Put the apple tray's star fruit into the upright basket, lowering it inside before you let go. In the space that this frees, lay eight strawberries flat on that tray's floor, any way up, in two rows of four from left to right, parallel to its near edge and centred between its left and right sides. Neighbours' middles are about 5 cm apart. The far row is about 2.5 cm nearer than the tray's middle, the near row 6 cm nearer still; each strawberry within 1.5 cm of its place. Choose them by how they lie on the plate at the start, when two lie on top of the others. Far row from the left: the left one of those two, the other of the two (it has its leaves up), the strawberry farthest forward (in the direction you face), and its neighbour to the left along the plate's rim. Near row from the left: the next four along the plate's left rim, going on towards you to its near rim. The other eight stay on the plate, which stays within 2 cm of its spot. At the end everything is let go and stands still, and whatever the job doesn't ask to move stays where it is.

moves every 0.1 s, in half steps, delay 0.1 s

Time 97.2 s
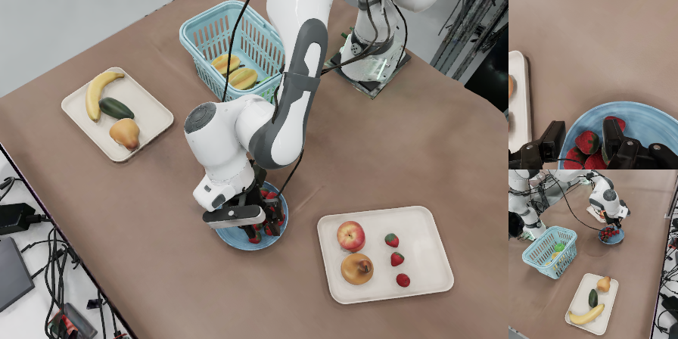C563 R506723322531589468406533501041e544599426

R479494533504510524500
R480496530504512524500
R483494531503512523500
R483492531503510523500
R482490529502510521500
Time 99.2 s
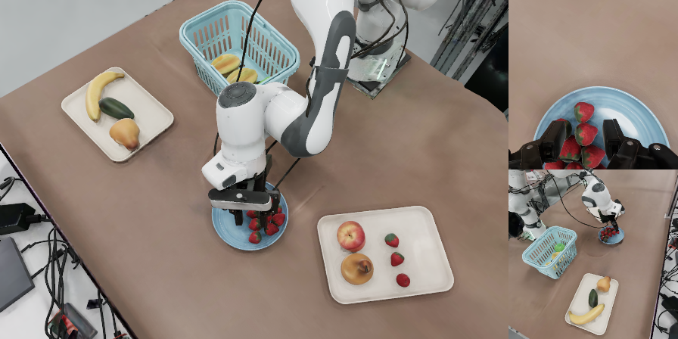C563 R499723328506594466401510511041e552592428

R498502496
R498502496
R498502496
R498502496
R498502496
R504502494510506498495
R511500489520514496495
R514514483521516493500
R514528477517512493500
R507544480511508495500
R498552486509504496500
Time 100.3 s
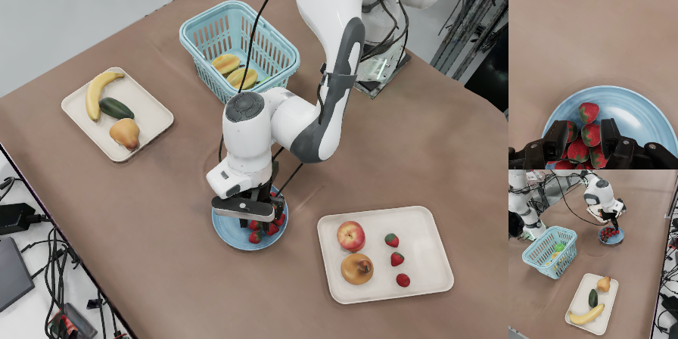C563 R501724326505596474402510519035e554593425

R495548489507502495500
R493538488
R494530485
R494524485
R496520486
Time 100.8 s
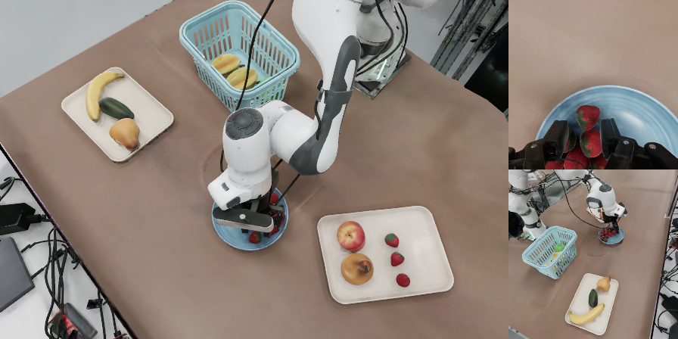C563 R502731325506597476403511520035e552597421

R496520486
R496522486
R497522488
R498518490
R498514490
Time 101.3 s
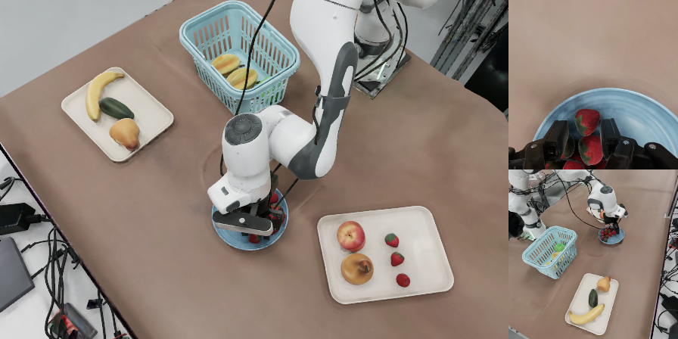C563 R501734325506597477403511520035e551599420

R498508490
R496506491
R496504491
R497504493
R498504494
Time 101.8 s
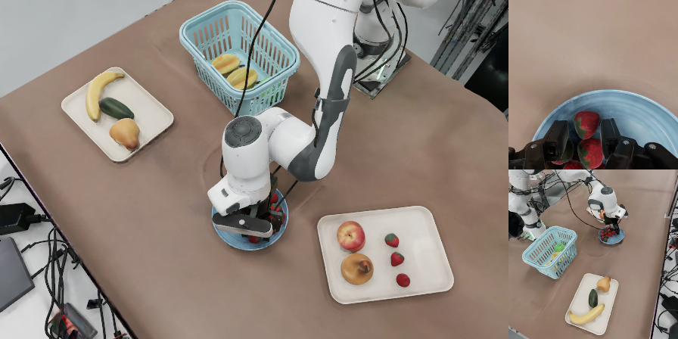C563 R501734324506597477403511520035e550600419

R499502498
R502502499
R503500501
hold
hold
R503498501500500500465
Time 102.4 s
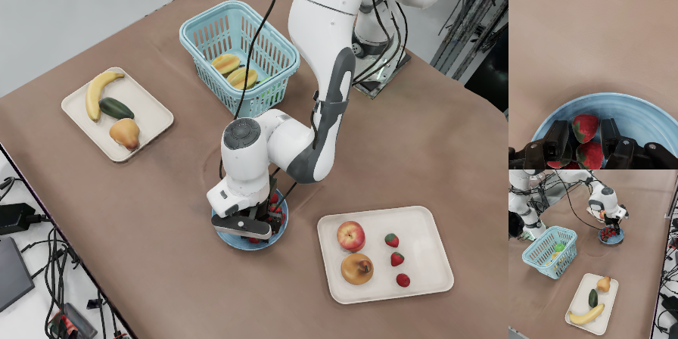C563 R501735323506597477403511521035e550600418

R503498501500500500465
R503498501500500500467
R501498502500500500474
R499498503500500500476
R499498503500500500477
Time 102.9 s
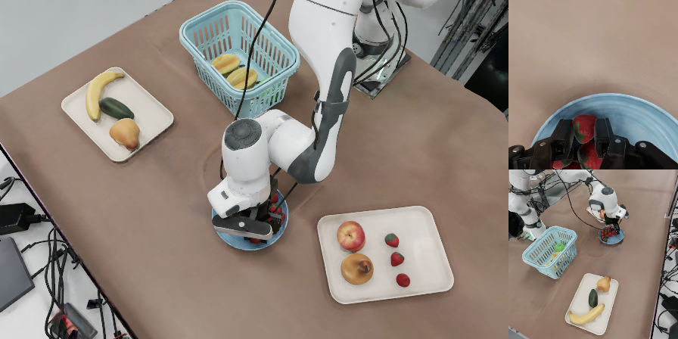C563 R501735323506597477403511521023e550600418

R499498503500500500477
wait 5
R502492504
R500484504
R499472507
R500458511
R501448513
R504444514
R506458515
R506474515
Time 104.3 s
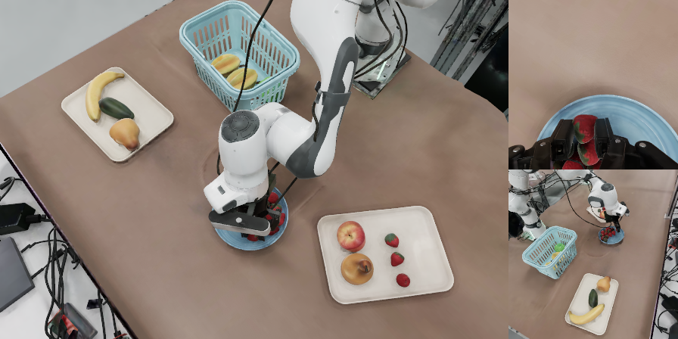C563 R500728323506597476403511520023e551598420

R509490516
R509498516
R509500516
R508498514
R506496513
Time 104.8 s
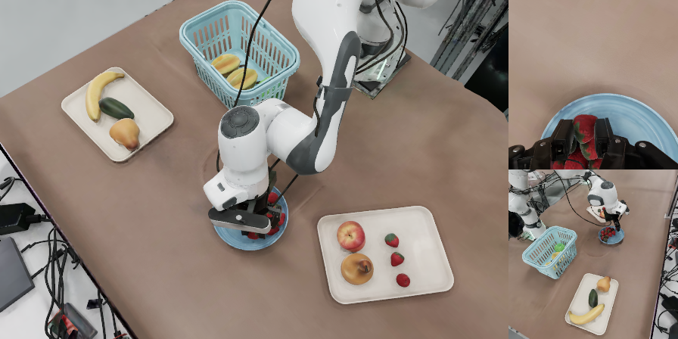C563 R500727324506597476403511520023e552596421

R504496509
R501496506
hold
hold
hold
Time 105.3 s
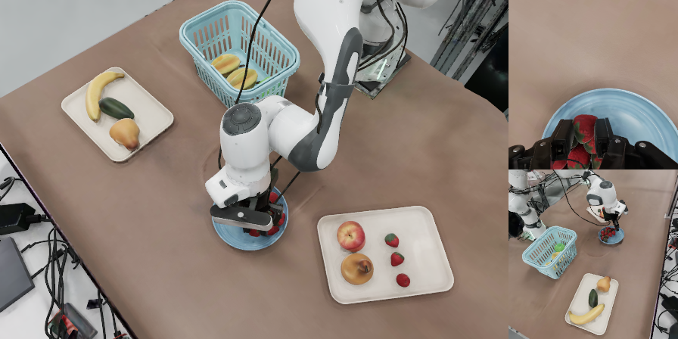C563 R501726325506597477403511521023e553595422

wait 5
R501502497
R500502496
R520490500
R538478503501498502490
R566472511
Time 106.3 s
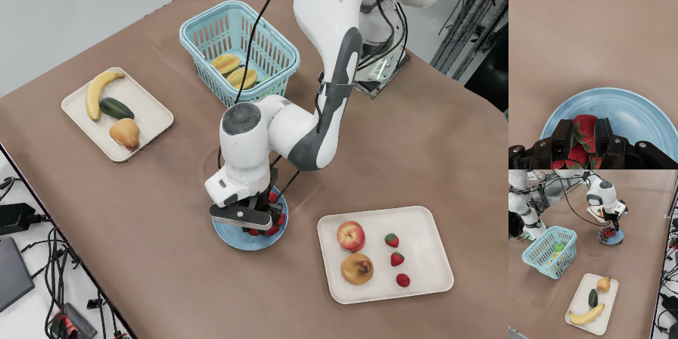C563 R501726325506597477403511520023e553595423

R584466518502496504490
R595468524502496506490
R598470530501496506490
R597476533501496508490
R594480536499496509490
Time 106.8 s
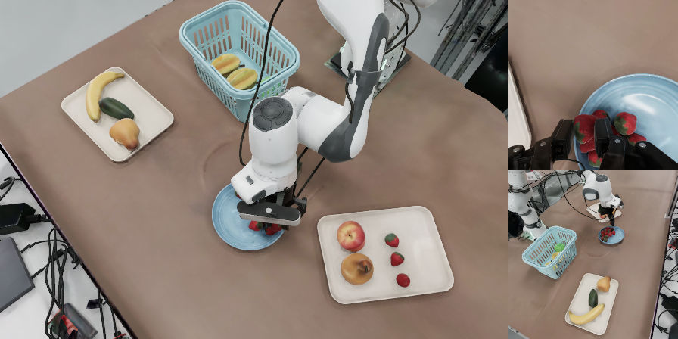C563 R516722328506598480402510518023e560589426

R591482539499496509490
R589484540499496507490
R589484540499496507490
R588484538497496508490
R589484536497496508490
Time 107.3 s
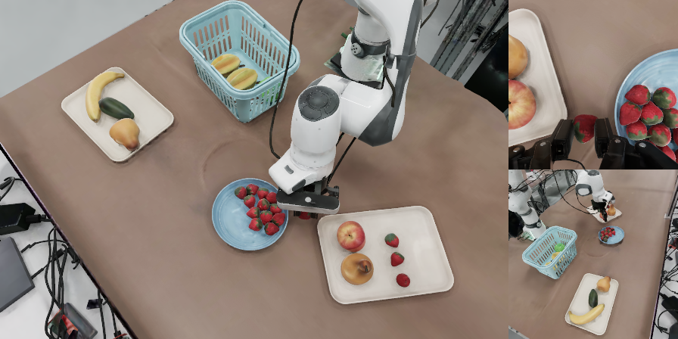C563 R533720335504598483401507515022e568583432

R588486534497496508490
R590486531499496507490
R590488527499496507490
R591492520497496508490
R592494513496496506490
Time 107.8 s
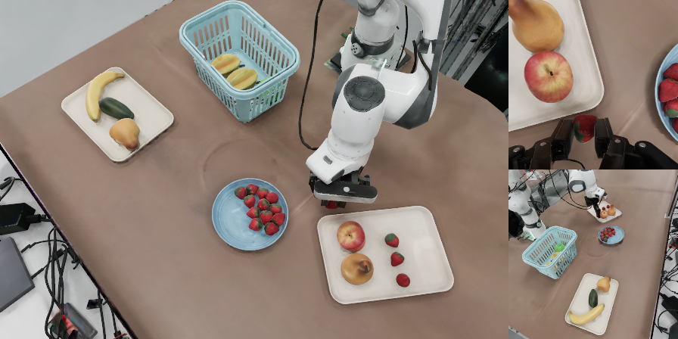C563 R550720341501599485401503511022e575579438

R593500504496494506490
R593502495498494505490
R591506483498496505490
R589510473498496505490
R587518465497496503490
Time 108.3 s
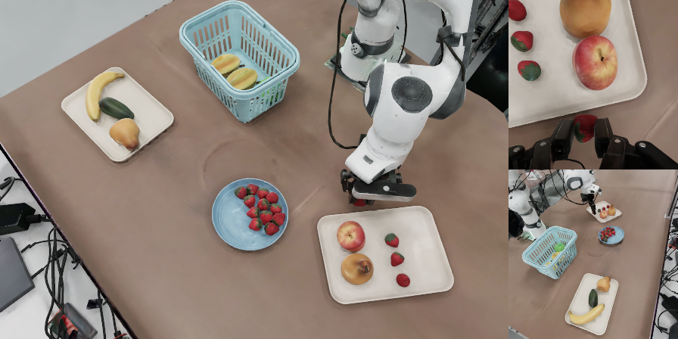C563 R568721342498599487400499507022e580578439

R580526459497496503490
R559526460
R546532456
R538534456497498499490
R535536455
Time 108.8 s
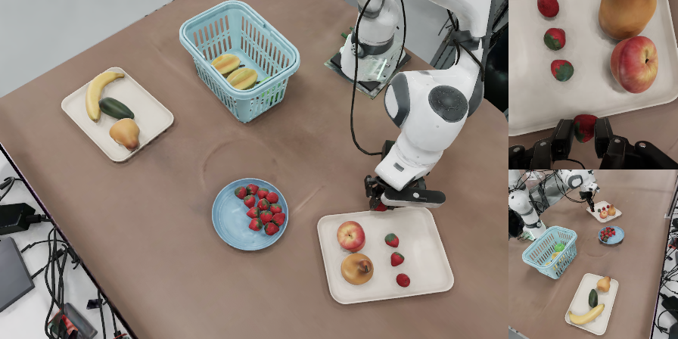C563 R580724340496599488400496505022e582579435

R533534455498498501490
R526526459
R517524464
R509524470
R503524472
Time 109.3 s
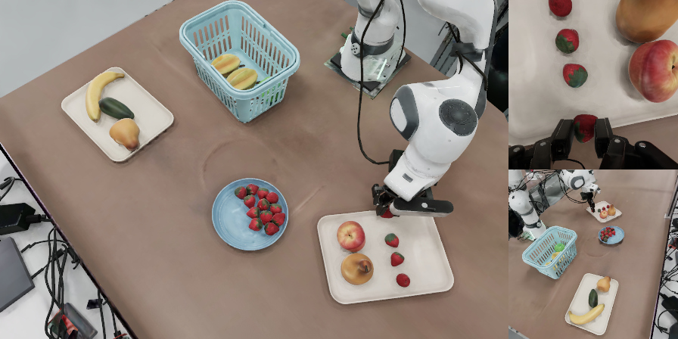C563 R585729338495599489400496504022e582582430

R502526473
R503526472
R504526474
R504522474
R504516474
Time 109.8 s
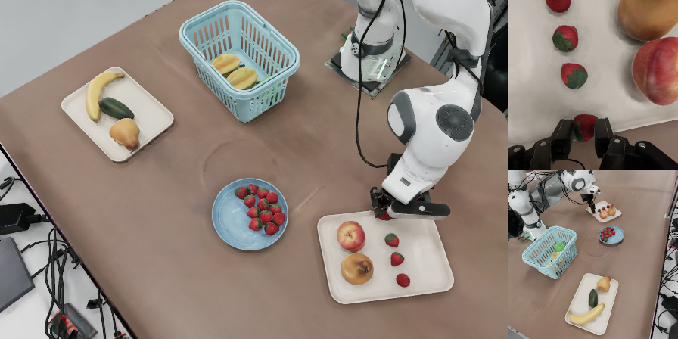C563 R585733338495599489400496504022e582583427

R504510474
R504506474
R504504474
R502504480
R501506487
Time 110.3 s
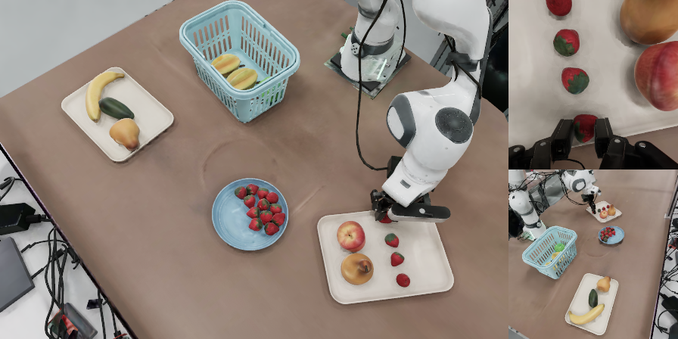C563 R585734336495599488400496504022e582584426

R499504494
hold
hold
hold
hold
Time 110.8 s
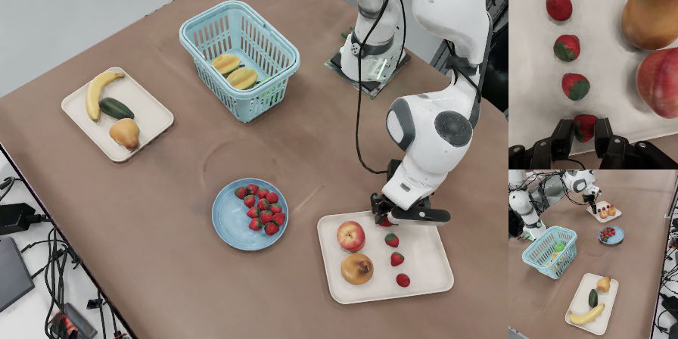C563 R585734334495599487400496504022e582585424

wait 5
R501498502500500500521
R501498502500500500521
R501498502500500500521
R501498502500500500515
R501498502500500500509
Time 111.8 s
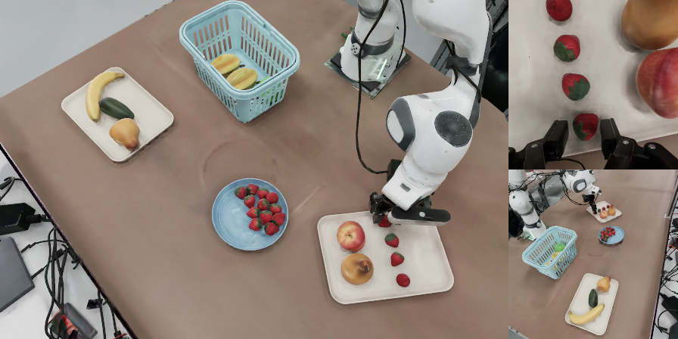C563 R585734334495599487400496504038e582585424

hold
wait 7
R501480506
R501460508
R499436513501498497500
R496418521
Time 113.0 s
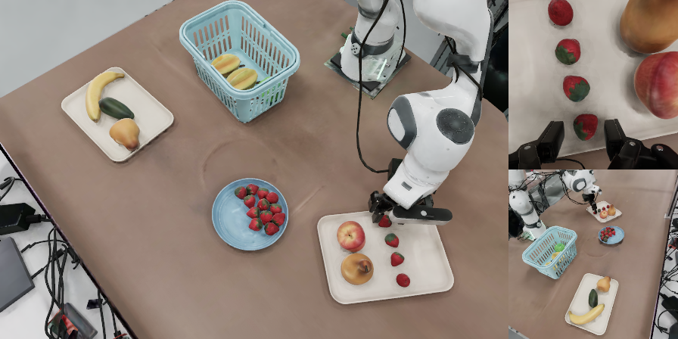C563 R585732333495599486400496504044e582584427

R474418531505492491500
R452426536508488488500
R431442536509484485495
R420456532509484485495
R420468526508482483500
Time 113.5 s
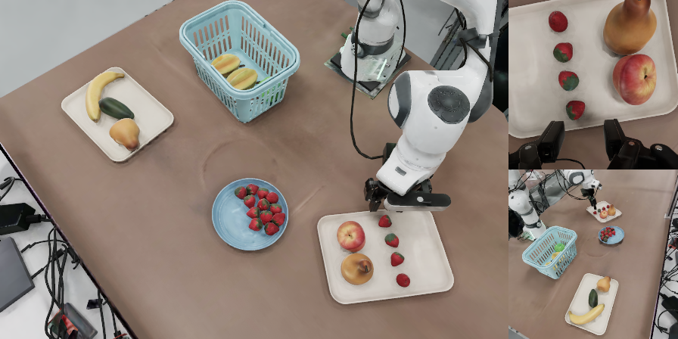C563 R578718337500599488400500501041e582579437

R421476519507482482500
R424478504506482482500
R421478493505482481500
R420480482505482481500
R417482475504482479500
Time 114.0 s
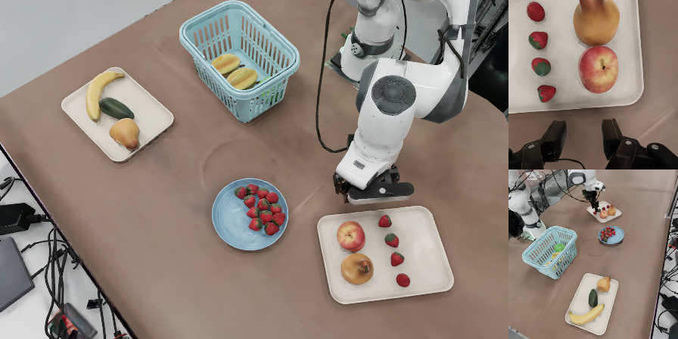C563 R560712341510599492401509492038e577578440

R418490466504482479500
R417498459504482479500
R418506455503482477500
R417510453503482477500
R416512451502482475500
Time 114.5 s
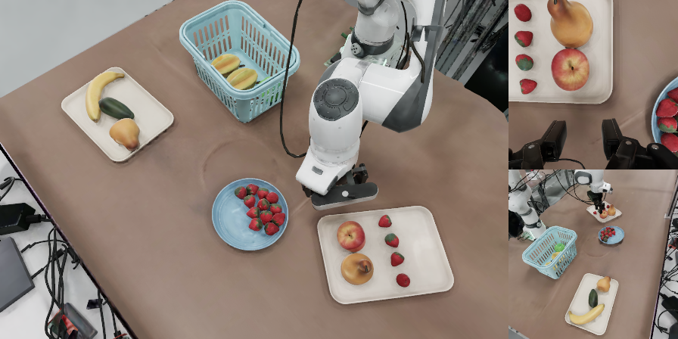C563 R546709339517598496403517484038e572580437

R415514449502482475500
R413518450501482476500
R413522450501482476500
R413526450500482474500
R413530450498482475500
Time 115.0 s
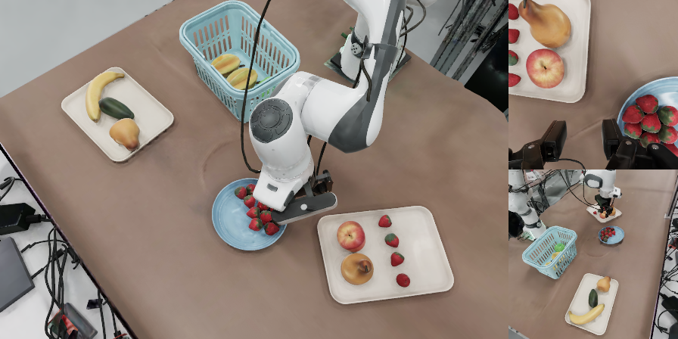C563 R529709335527596501406526477038e561588428

R414534452497482473500
R417536453495484474500
R439532459495488478500
R447534462496488480500
R456532464496488480500
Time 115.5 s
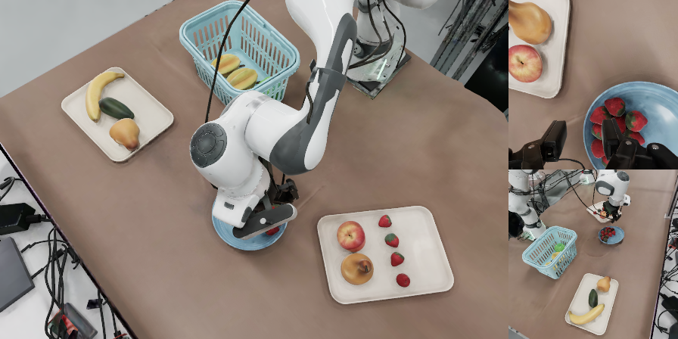C563 R514713332536593504411536470038e550599420

R460528467495488483500
R461528469495490483500
R472524475494492487500
R479524476494494487500
R485524480495494489500
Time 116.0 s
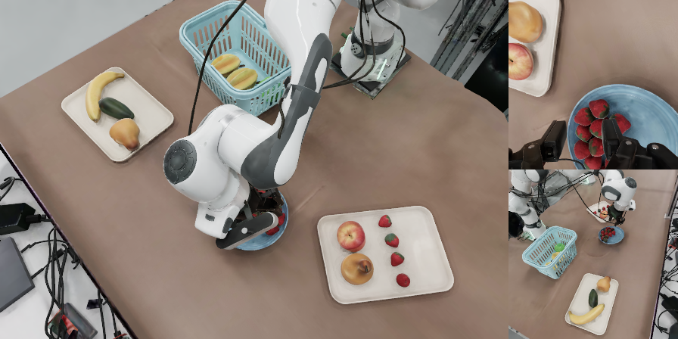C563 R508716329540591506414540468038e544608416

R486524482495494489500
R485526485495494489500
R483526486493494490500
R484528487493494490500
R486524488493494490500
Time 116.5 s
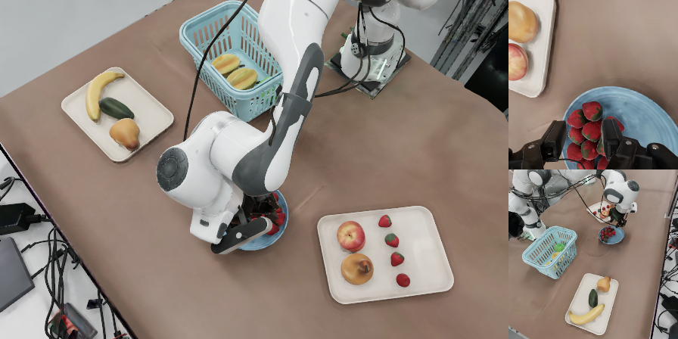C563 R506719328542591507415542467038e542612414

R491518489495494489500
R495514489496494491500
R497512488494494492500
R498512490494496492500
R499512492494496492500
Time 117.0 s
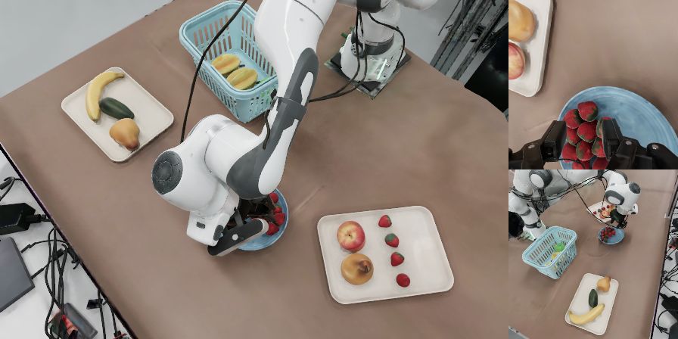C563 R505720328543590507416542466038e540615413

R499510492494496492500
R499508492495498493500
R501502493
R504498494
R505496496
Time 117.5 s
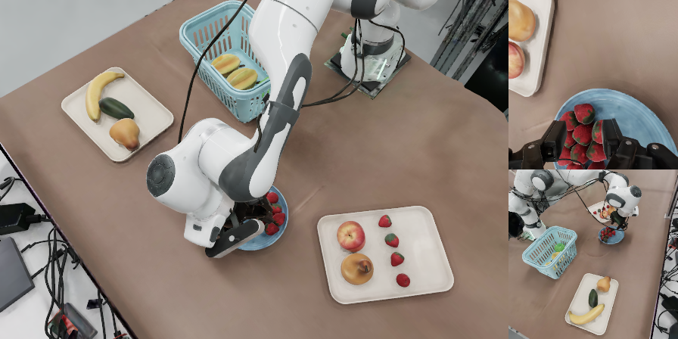C563 R504722327546589506418544463038e539617413

R504496498
R503498501
R502498504
R500500504
R500500504
R502500504
R502500504
R503500503
R503500503
R511514506505496502500
R521530508508492503500
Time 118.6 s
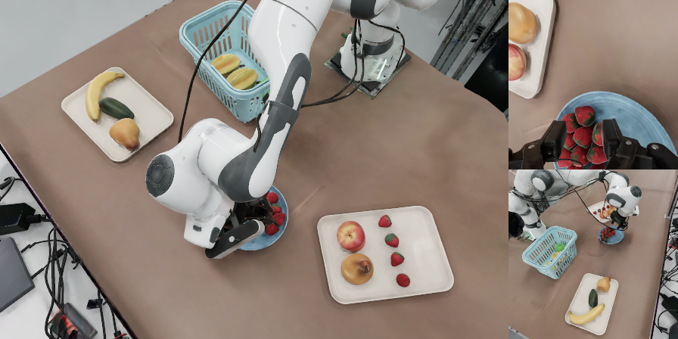C563 R504722326546589505419545463038e539618413

R524542509506494504500
R521550508507494506500
R514548507505496507500
R506544504501496508500
R501538502501498508500
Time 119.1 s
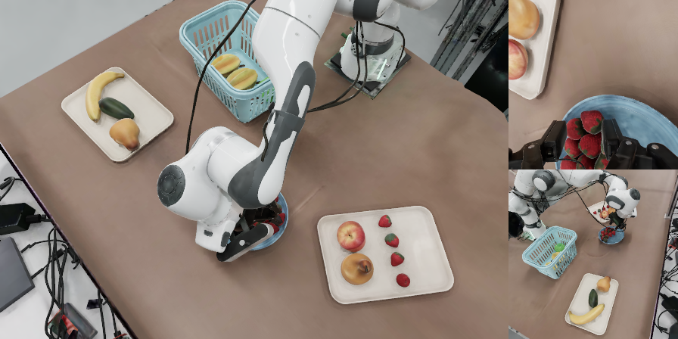C563 R510727328548587509420548463038e539618412

R498532501499498509500
R498530501499496509500
R497528499499496509500
R500528500499496509500
R497526499499496509500
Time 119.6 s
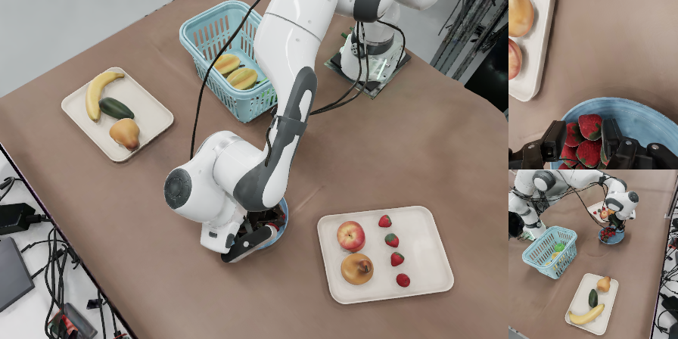C563 R512731328548587509420547463038e539619411

R496522500499496509500
R493516499499496509500
R491514499499496507500
R488512498501496506500
R488512498501496506500
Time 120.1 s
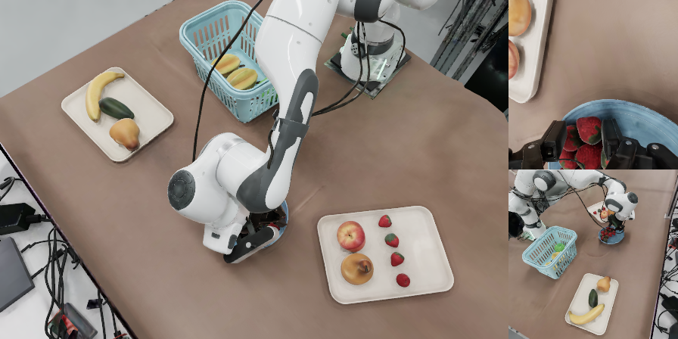C563 R512733328548588509420547463038e540619411

R490510498501496506500
R493508499
R495506498
R496504500
R496502502
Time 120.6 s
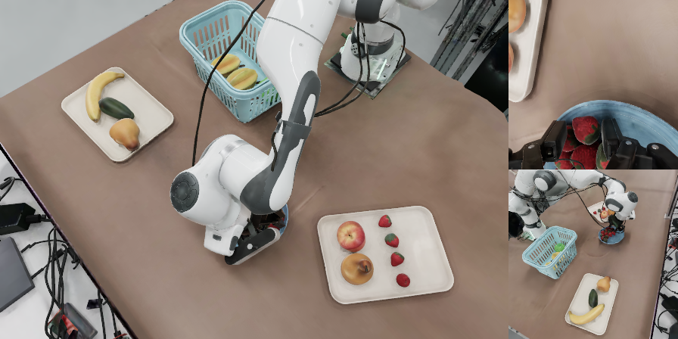C563 R512734328545589510419545462038e540619411

R496502502
hold
hold
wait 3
R497500499500500500461
R499500498500500500461
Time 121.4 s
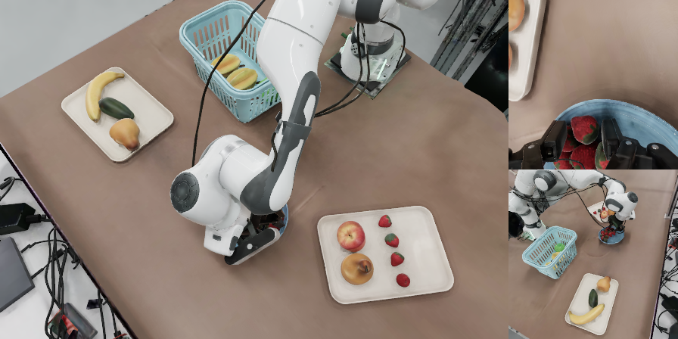C563 R511734328545589510419545461037e540619411

R500500500500500500464
R502500499500500500471
R502500499500500500475
R501498497500500500476
R501498497500500500477
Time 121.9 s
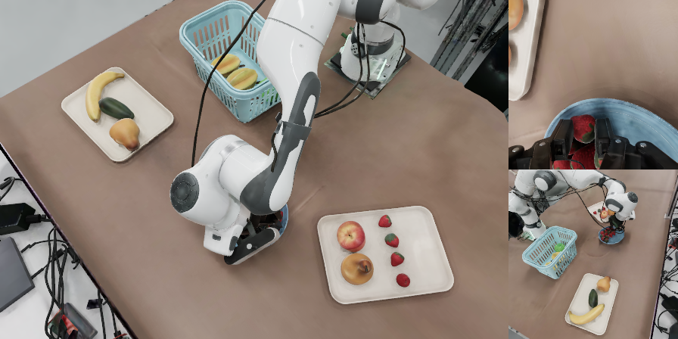C563 R511734328544589510419545461023e540619411

R501498497500502500477
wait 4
R497492499
R496486500
R494474501
R493462503
R493450505
R498440510
R501450513
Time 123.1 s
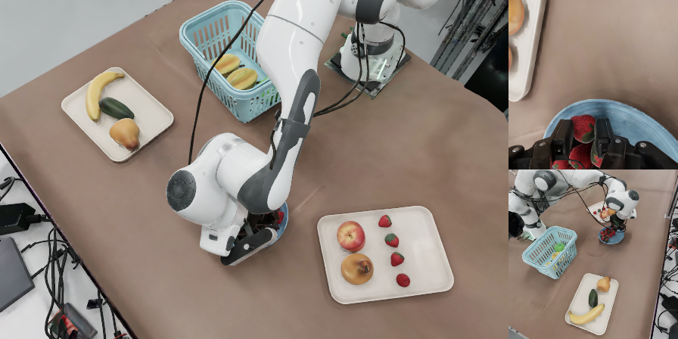C563 R509731327543590509419543461023e540619411

R504462514
R507476517
R507484517
R507486517
R507486517
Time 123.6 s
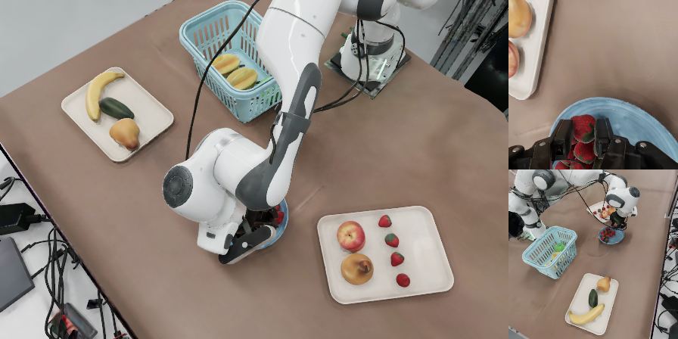C563 R508727326543590509419543461023e541617411

R506486515
R505488511
R505492507
R506496504
R508500503
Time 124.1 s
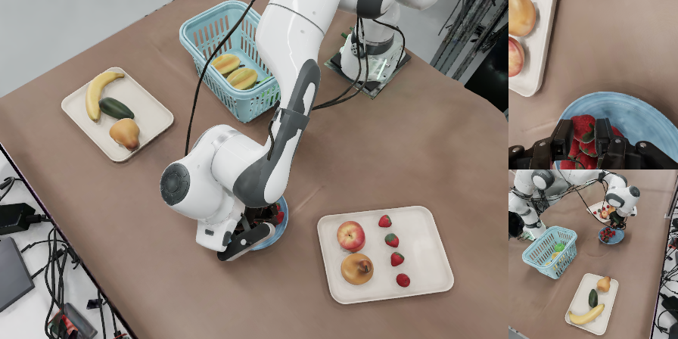C563 R508725328544589510419544462023e540617412

R507502501
R504502500
hold
R500500496
R498500496
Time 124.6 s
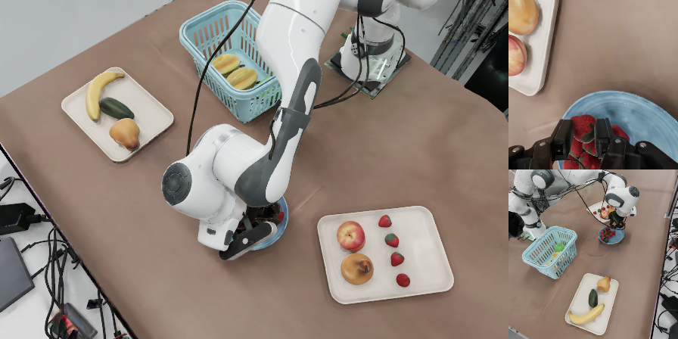C563 R509725329545589510419545462023e541616412

R497502497
R497502497
R497502497
R498502496
R498502496
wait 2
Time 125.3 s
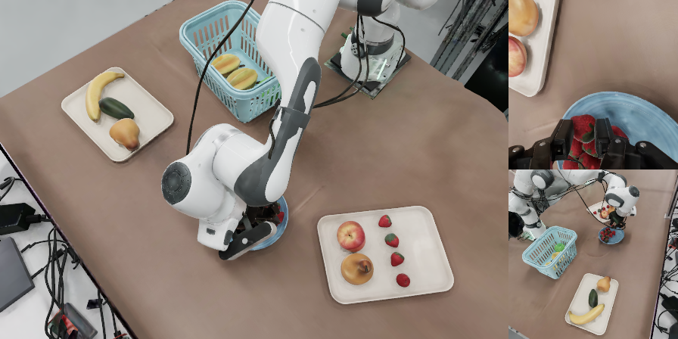C563 R509725328545589510419545462023e541616412

hold
R518492497499498503490
R535482491497498503490
R561472489494496507490
R576462489494496511490
R586460493495496513490
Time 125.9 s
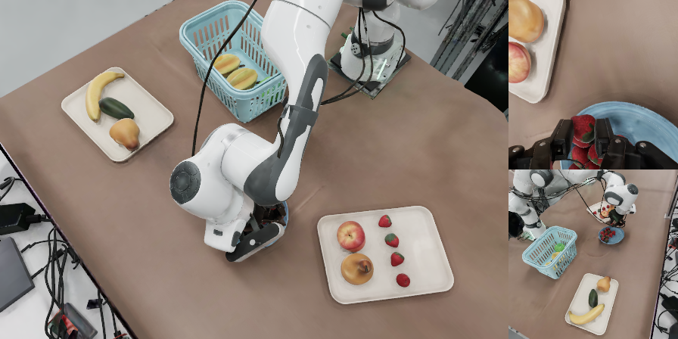C563 R514724326543590507419543460023e543612413

R590458496495494513490
R590460501496494515490
R584464503496496515490
R582466504496496515490
R580468505494496516490
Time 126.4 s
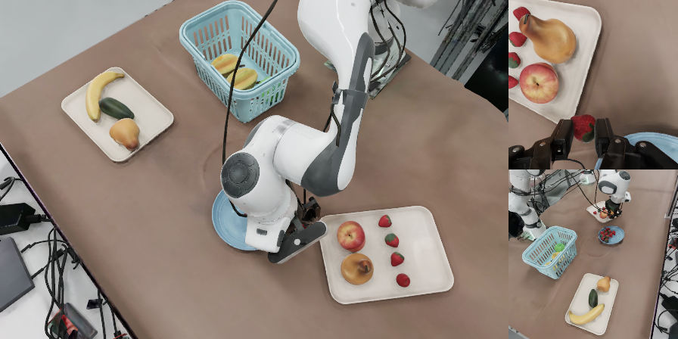C563 R531717322537593504417535456023e553601417

R578470504494496516490
R578470504494496516490
R577470502494496518490
R576472500494494518490
R577476497494494518490
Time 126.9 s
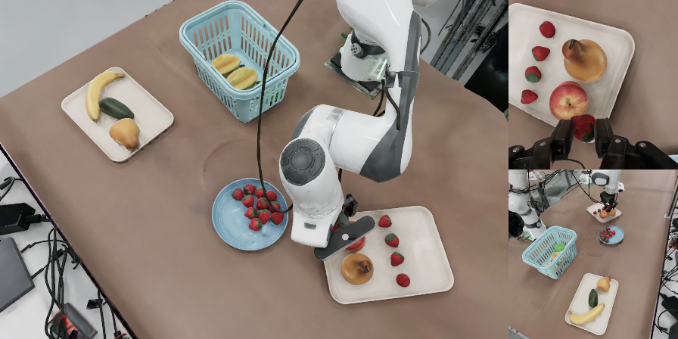C563 R548712320529596501416526452023e562592421

R578478495494496516490
R577486491494496516490
R576490489494496516490
R576498485494496516490
R574504479494496516490
